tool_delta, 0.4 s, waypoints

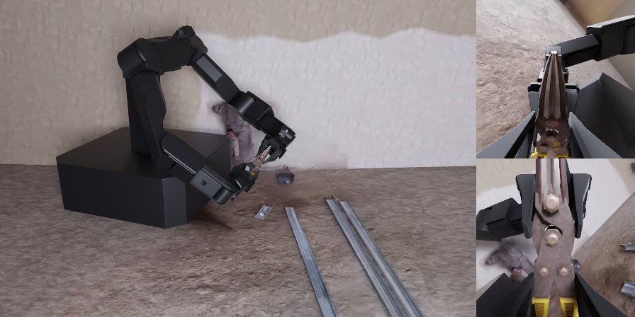R 61 635 1623, 57 -22 79, 73 59 -36, 43. L 91 586 1606, -63 37 -69, -73 -58 36, 37. Camera 878, 0 34 94, 100 0 0

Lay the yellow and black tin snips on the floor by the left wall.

R503501498500501499535 L498499501500500500463
